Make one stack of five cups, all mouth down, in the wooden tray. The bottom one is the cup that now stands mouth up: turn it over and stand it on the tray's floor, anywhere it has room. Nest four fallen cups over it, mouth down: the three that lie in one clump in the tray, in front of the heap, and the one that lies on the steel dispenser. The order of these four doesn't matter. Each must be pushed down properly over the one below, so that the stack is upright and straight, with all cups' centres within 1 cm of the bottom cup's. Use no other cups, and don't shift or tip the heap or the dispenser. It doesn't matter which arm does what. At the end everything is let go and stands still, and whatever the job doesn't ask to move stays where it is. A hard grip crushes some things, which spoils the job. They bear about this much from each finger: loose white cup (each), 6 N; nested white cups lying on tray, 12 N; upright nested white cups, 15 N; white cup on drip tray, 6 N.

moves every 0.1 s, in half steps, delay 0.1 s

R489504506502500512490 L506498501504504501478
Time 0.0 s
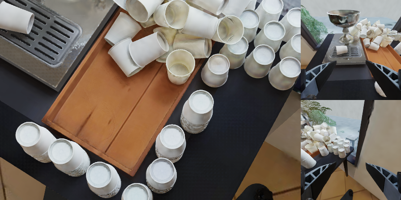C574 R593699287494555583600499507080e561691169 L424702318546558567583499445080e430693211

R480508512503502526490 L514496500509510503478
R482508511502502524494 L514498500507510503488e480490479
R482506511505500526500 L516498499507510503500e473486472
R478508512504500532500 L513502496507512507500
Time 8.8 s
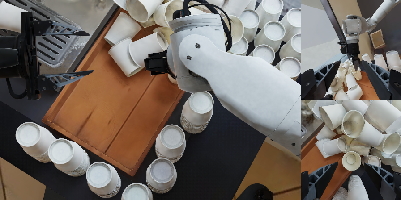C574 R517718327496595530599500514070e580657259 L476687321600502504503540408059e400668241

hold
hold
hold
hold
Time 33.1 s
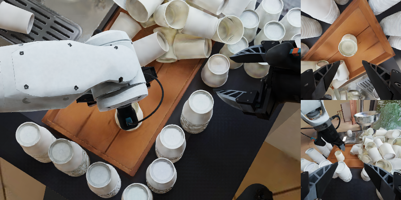C574 R535695313423557527543515589069e616646225 L485721316494598518405500468061e418630282

L470498524504494497500
L470498524504494497500
L470500524504494497500
L470498526504494497500
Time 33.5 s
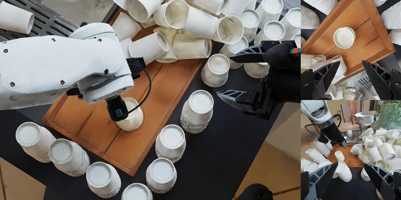C574 R535695313423557527543515589069e616646225 L481721320496598520406503465061e415629280

L473498521504494497500
L473498519504492497500
L471498517504490497500
L467498520506490497500
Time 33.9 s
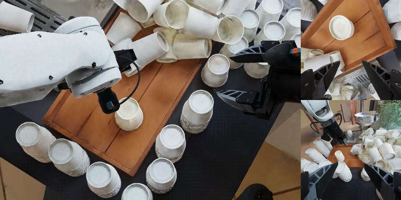C574 R535695313423557527543515589069e616646225 L477721324497597522408506462061e412629278

L467498522506490497500
L467500520506490497500
L467498520506490497500
L467500518504490497500
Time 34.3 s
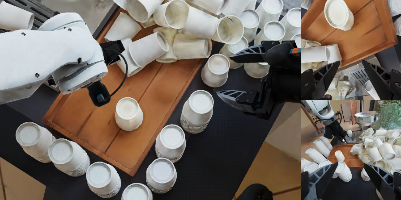C574 R535695313423557527543515589069e616646225 L472721328498597526410510457061e409629275

L474500513502492500500
L474500513504490499500
L470500515506486499500
L466500516506484499500
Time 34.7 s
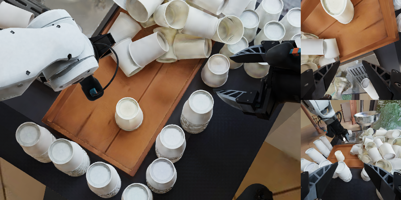C574 R535695313423557527543515589069e616646225 L468720331498596528413512452061e407629274

L466500516506484499500
L466498516506484499500
L477500510502490500500
L477500510504488501500
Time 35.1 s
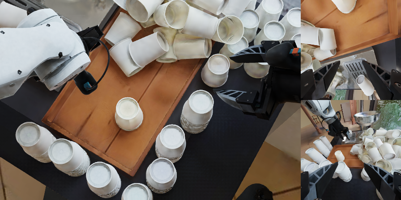C574 R535695313423557527543515589069e616646225 L463720334496595532418515444061e405630272

L472500513506484501500
L468500514506482501500
L466498516506480501500
L466498516508480501500e492514489
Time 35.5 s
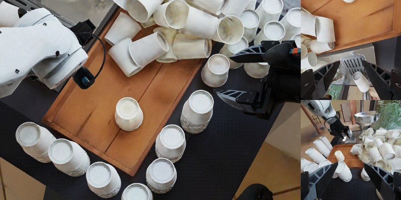C574 R535695313423557527543515589069e616646225 L459720336492593535425517437061e405630272

L466500516508478501500e492516491
L466502514506478501500
L472500511504484501500
L473500511507482503500
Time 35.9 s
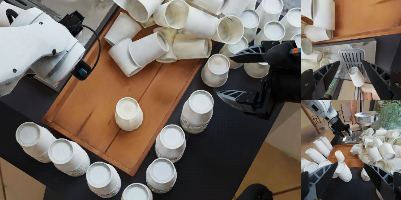C574 R535695313423557527543515589069e616646225 L454720340486591539434521428061e404632271

L470500513509478503500
L472500515509480503500
L484500511504486501500
L486500511504486501500
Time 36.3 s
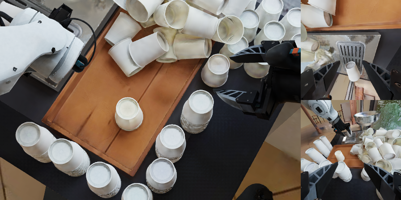C574 R535695313423557527543515589069e616646225 L449719343479589541444524420061e404633271

L480500512509482503500
L478500512509482503500
L483500509505486503500
L486500511505488503500
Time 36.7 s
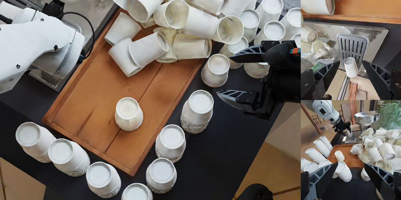C574 R535695313423557527543515589069e616646225 L445719345473586543454528416061e405633272

L486500511506488501500
L483502509504488501500
L485500509504488501500
L487500508504490501500e504516499
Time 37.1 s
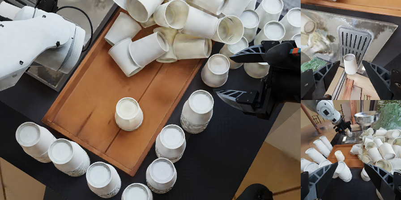C574 R535695313423557527543515589069e616646225 L441719347468584544461531413061e407634273

L489500506502490502500e502518500
L494504501500494500500
L494502503502498500500
L492500503502498502500
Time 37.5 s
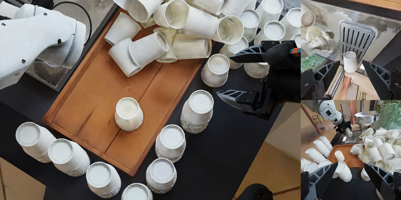C574 R535695313423557527543515589069e616646225 L440719348465583543466532412061e407636273

L489500504
L489500504500496500500
L491500506
L491500506502498500500
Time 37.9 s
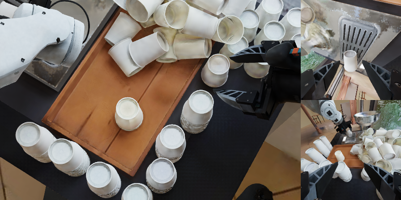C574 R535695313423557527543515589069e616646225 L438719349464583543467533411061e407637273

L491500504502498502500
L488500502
L489502504500496500500e497514494
L489500504e497516494
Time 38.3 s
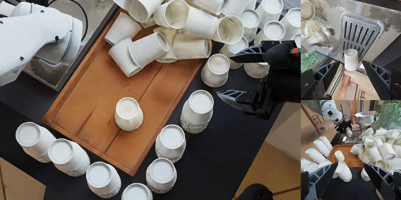C574 R535695313423557527543515589069e616646225 L437718351463582544468534411061e407637273

L488502502500496500500
L484502503
L486500502
L490500500
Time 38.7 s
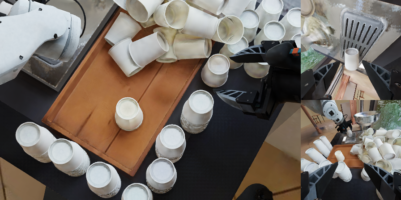C574 R535695313423557527543515589069e616646225 L436719352463582544469534411061e407639273

L492500499
L492500499
L492500499
L492500499
L492500499
L496500499
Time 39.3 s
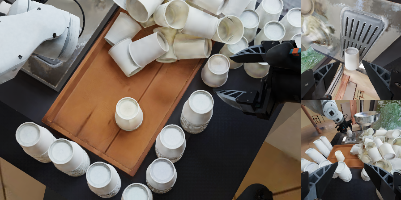C574 R535695313423557527543515589069e616646225 L435719352462582544470534411061e407639272

hold
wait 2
L495508505496498501500
L491516508494498501500
L498518511492498501500
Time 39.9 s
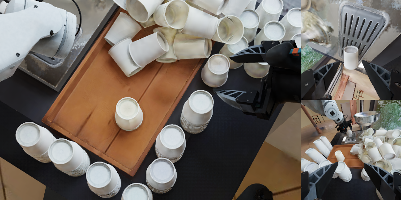C574 R535695313423557527543515589070e616646225 L433720352461582542471532410061e407639272

L507514507
L507512507
L505514505498502498500
L505514507
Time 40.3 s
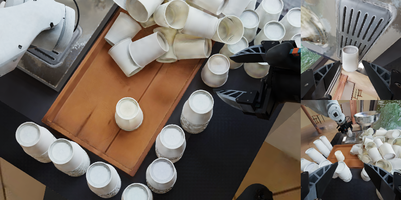C574 R535695313423557527543515589070e616646225 L431722353460583539472529409061e409640274

L505512507498502500500
L507514505
L509512505498500500500
L509512505
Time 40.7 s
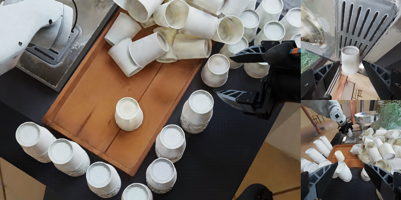C574 R535695313423557527543515589070e616646225 L430724355460583538472528408061e409641274

L509510505498502498500
L507508503
L507508505e506514501
L507508505e506516501
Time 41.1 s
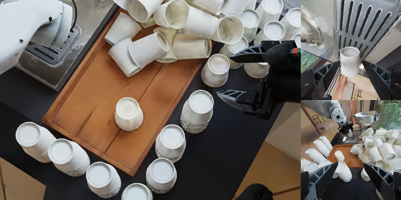C574 R535695313423557527543515589070e616646225 L430726355460584537472527408061e410642274

L509512503
L511510502
L509510505
L509508505
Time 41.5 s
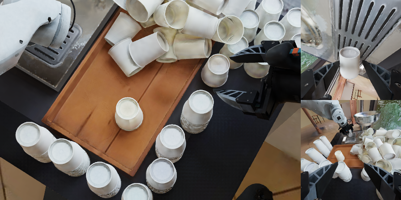C574 R535695313423557527543515589070e616646225 L429728356460584537472527408061e411644274

L509510505
L511510504
L511508502
L513504502
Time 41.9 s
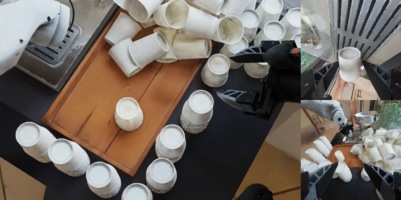C574 R535695313423557527543515589070e616646225 L428729356460584537472527408061e411644274

L513502502
L514500501
L514500501
L508500501
